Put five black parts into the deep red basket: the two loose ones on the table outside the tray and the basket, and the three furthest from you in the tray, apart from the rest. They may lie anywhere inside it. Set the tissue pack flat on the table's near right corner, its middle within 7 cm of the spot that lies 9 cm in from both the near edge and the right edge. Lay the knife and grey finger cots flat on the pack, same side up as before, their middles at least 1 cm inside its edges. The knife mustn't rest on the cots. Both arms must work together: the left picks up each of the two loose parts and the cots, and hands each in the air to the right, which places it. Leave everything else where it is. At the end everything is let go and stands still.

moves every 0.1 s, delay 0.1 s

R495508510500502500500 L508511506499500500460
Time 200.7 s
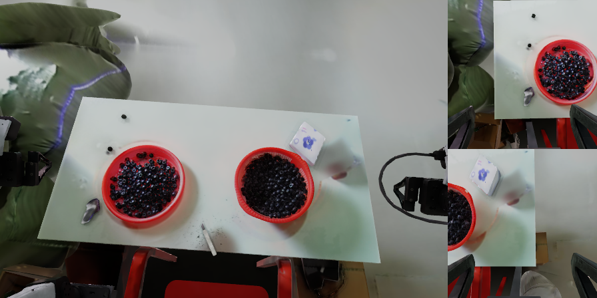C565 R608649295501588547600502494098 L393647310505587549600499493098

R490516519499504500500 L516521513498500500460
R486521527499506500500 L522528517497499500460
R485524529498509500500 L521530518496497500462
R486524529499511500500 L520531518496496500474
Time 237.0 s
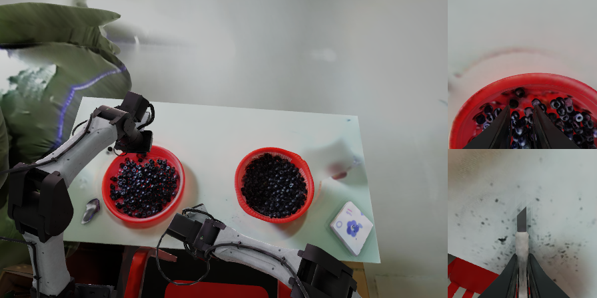C565 R490725279493599515590500543011 L437712348501599517600499496025

R504502501 L495517495495492501500
R504502501 L494517495495495502500
R504502501 L494517495495497502500
R504502501 L494517495495498503500
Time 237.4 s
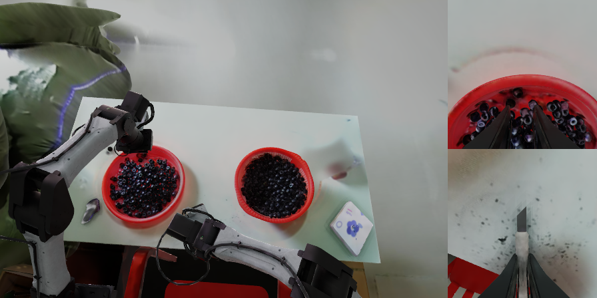C565 R490725279493599515590500543011 L437712348501599517600498502025

R504502501 L494517495495499503500
R504502501 L494515495495499502500
R504502501 L495510496497499502500
R504502501 L496504498
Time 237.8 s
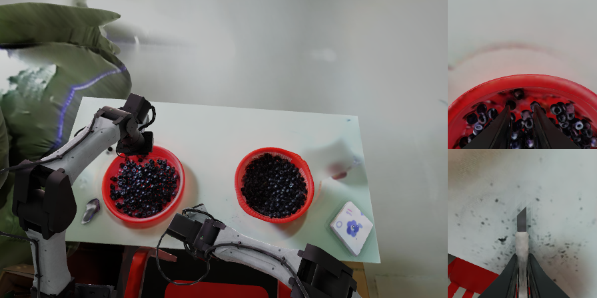C565 R490725279493599515590500543011 L436715347500599513600500503025

R504502501 L497502499
R504502501 L497502499
R504502501 L498502499
R504502501 L498502499
R504502501 L499502499
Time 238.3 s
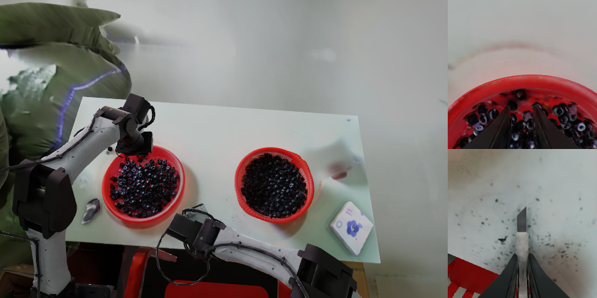C565 R490725279493599515590500543011 L436716347499599513600500503025

R504502501 L499502498
R504502501 L499502499
R504502501 L499501499
R504502501 L499501499
R504502501
R504502501
R504502501 L500507500
R504502501 L501512500
R504502501 L502512500
R504502501 L502512500
R504502501 L502510502
R504502501 L502510502
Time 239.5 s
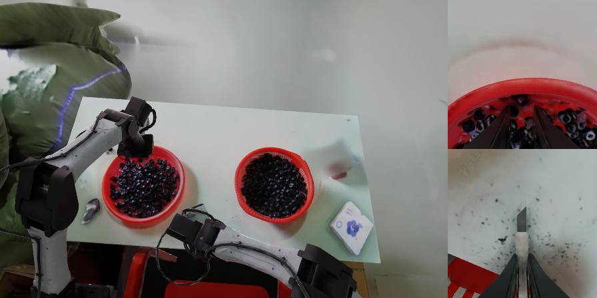C565 R490725279493599515590500543011 L435720347499599512600501503025

R504502501 L502507502
R504502501 L502507502
R504502501 L502507503
R504502501 L502508503
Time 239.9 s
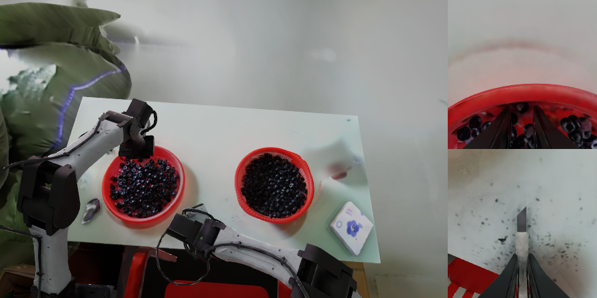C565 R490725279493599515590500543011 L436722347499599512600501503025

R504502501 L501507501
R504502501 L501506502
R504502501 L501505502
R504502501 L501505502
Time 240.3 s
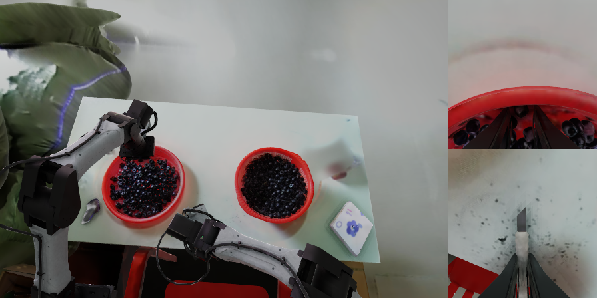C565 R490725279493599515590500543011 L435723347499599511600501503025

R504502501 L501505503
R504502501 L501504503
R504502501 L501503503
R504502501 L501503503
R504502501 L501503503
R504502501 L501503503
R504502501 L501503503
R504502501 L501503503
R504502501 L501503503501501500482
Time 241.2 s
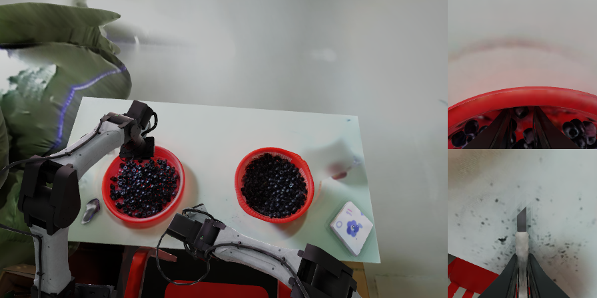C565 R490725279493599515590500543011 L435724347499599511600501503025

R504502501 L501503503501501500482
R504502501 L501502503501501500493
R504502501 L501501503
R504502501 L501501502
